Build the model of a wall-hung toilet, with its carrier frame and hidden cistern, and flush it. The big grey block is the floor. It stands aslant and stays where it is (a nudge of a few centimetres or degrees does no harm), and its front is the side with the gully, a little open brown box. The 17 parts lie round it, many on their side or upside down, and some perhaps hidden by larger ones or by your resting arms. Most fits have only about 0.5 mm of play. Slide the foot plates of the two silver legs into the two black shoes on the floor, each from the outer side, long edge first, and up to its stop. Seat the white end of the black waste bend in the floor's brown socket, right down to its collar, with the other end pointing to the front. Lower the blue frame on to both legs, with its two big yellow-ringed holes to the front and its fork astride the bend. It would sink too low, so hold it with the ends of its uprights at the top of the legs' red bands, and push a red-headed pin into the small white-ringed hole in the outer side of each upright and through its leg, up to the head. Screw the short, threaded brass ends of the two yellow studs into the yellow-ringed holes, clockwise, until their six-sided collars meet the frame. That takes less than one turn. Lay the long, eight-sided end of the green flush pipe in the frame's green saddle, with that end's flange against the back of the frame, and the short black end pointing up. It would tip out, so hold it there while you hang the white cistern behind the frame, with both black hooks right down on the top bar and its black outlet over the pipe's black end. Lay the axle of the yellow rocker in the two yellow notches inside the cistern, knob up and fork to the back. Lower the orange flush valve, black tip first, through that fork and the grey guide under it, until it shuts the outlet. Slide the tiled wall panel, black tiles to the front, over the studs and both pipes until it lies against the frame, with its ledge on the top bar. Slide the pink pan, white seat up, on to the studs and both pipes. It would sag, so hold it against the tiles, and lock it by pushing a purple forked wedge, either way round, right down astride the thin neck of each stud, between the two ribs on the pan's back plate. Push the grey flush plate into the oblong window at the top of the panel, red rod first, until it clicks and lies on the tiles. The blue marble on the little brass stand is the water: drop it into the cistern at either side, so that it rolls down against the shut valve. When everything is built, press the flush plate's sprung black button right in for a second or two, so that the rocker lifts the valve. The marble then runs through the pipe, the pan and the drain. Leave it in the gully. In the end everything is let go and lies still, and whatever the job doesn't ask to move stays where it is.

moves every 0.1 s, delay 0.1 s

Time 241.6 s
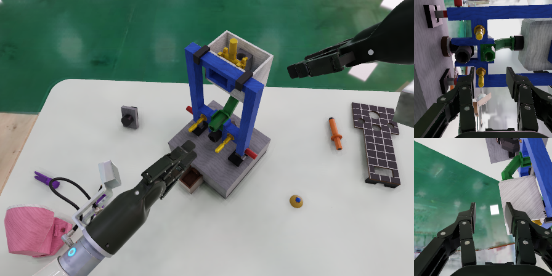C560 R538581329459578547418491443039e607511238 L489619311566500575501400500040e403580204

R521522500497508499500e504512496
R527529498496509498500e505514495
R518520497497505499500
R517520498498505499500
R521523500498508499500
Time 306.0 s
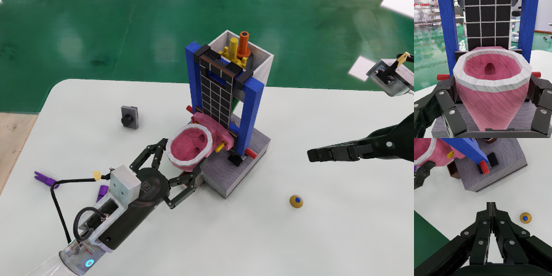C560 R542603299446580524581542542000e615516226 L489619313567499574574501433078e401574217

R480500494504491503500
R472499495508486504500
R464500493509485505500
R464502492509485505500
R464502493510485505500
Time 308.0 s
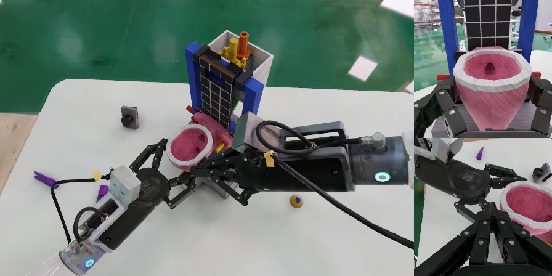C560 R490606294416551517522504598000e606543232 L489619313567499574574501433078e401574217

R494504503502499500500
R495504503503499500500
R497502502
hold
hold
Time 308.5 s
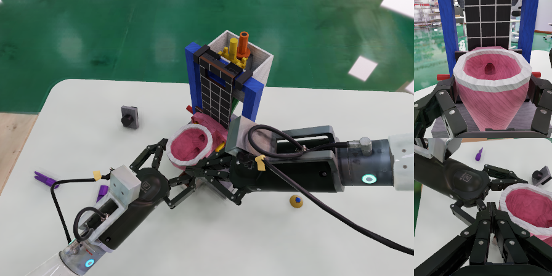C560 R488608295416551518521501598000e605545233 L489619313567499574574501433078e401574217

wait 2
R494503502
R489505504
R491505503
R492504502
R493505502
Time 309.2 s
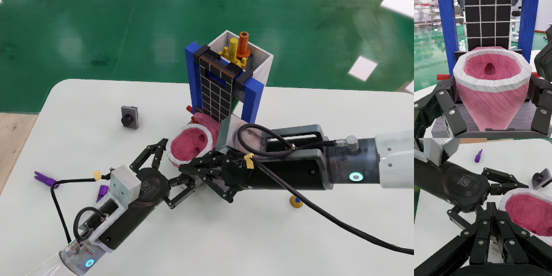C560 R485609296415550518521500598000e603546235 L489619313567499574574501433078e401574217

R493505502
R494505502
R496503501
R496503502
R496503504500501501500
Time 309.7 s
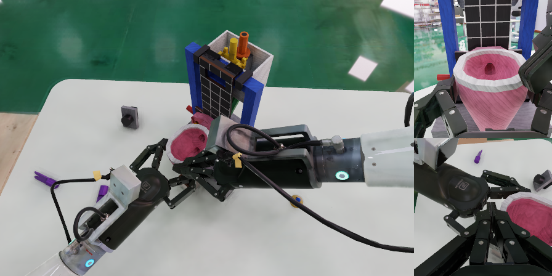C560 R482610297415550518521501598000e601547236 L489619313567499574574501433078e401574217

R496503504
R498502501
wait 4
R500500501
R501500502
R502501502
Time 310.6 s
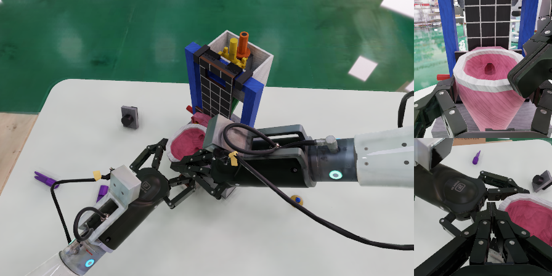C560 R481611299415550518522501598000e600549237 L489619313567499574574501433078e401574217

R502501502
R501500502
R502500503
R502500503
R502500504
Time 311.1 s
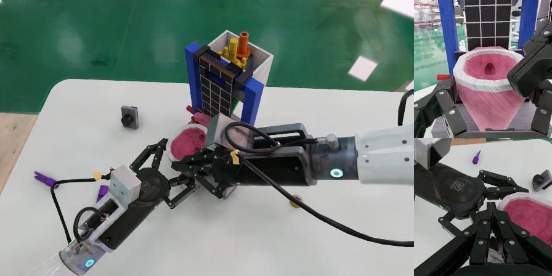C560 R481611299415550518521501598000e599549237 L489619313567499574574501433078e401574217

R503500505
R503500505
R500500500
R500500500500500500500
hold
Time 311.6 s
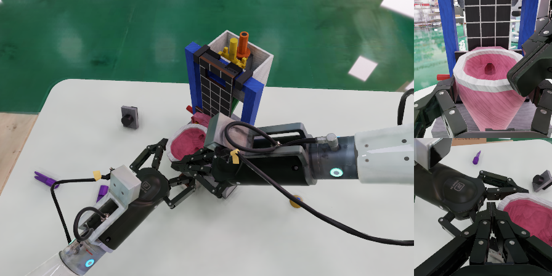C560 R481611299415549518521501598000e599549237 L489619313567499574574501433078e401574217

hold
hold
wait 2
R501500502
hold
hold
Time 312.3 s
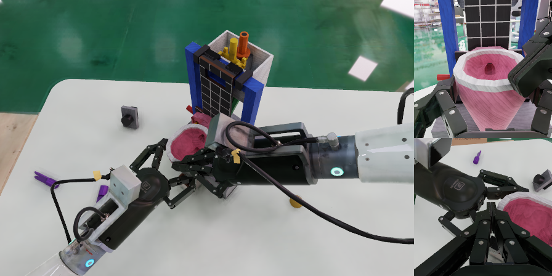C560 R481612299415549517521502598000e599549237 L489619313567499574574501433078e401574217

hold
hold
L500500500500500500517
L500500500500500500517
L500500499500500500513
hold
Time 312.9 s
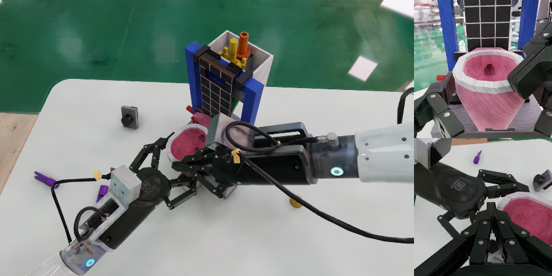C560 R481612299415549517520502598000e599549238 L489619314567499574574501433092e401574217

hold
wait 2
L491503491
L483504482
L477505475
L477504472
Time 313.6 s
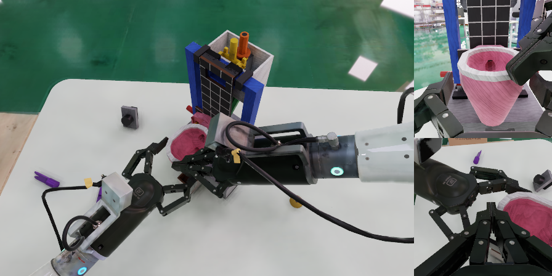C560 R481611299415549517520502598000e599549238 L485619309567498574574501433093e399574214

L475503471
L475503471
L475498471492504501460
L476493471486507502460
L477493484490504504460
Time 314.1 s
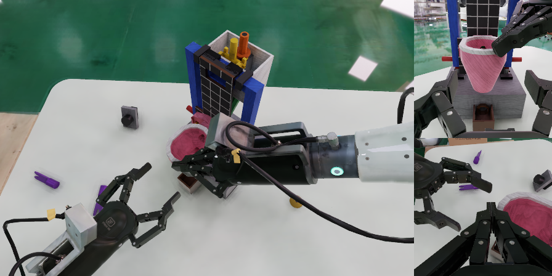C560 R481611299415549517520502598000e599549238 L475618295570503572572495430074e390566208

L476492487489504504467
L478489479484506502479
L470488483483506505489
L471491486483505507500
L473493493484505507500
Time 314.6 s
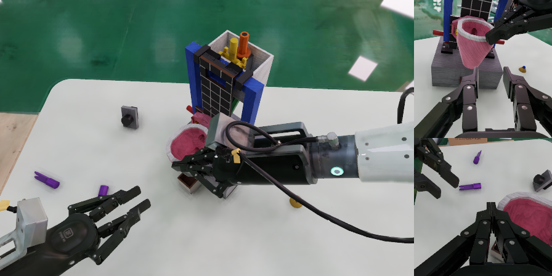C560 R481611299415549517520502598000e599549238 L465615284576525560565475428032e375540207

L475496497485505507500
L478499503486505508500
L482500505486504508500
L483501509486503510500
L484502509487502511500
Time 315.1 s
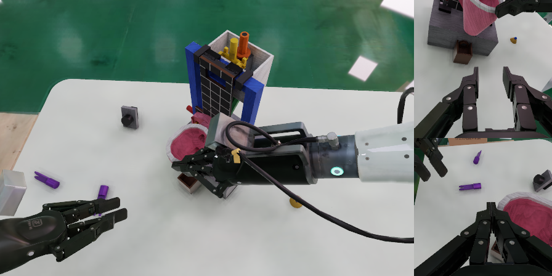C560 R481611299415549517520502598000e599549238 L456616280576551541563457436031e371523206

L485502510487502511500
L486503509487501512500
L489502509487501513500
L490502508488500513500
L489503509489499513500e510493530
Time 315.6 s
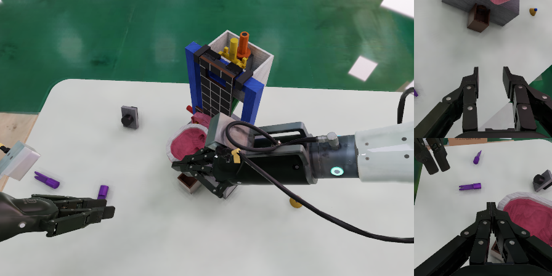C560 R481611299415549517520502598000e599549238 L448620281563574523573453451031e373518214

L489505507489498514500e512493533
L488511506489497515500
L487513509490497516500
L486516515491496516500
L486520517491496516500
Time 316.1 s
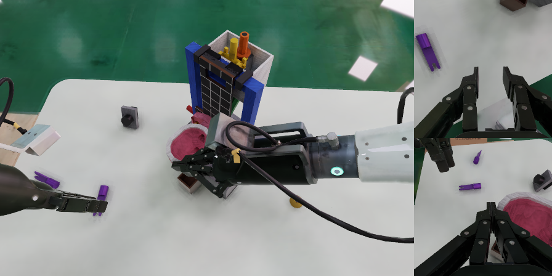C560 R481611299415549517520502598000e599549238 L441625284541591510588464469031e380513231

L487524519492495516500
L488526520493495516500
L493519513495498511500
L494520512496498510500
L490522514495495511500
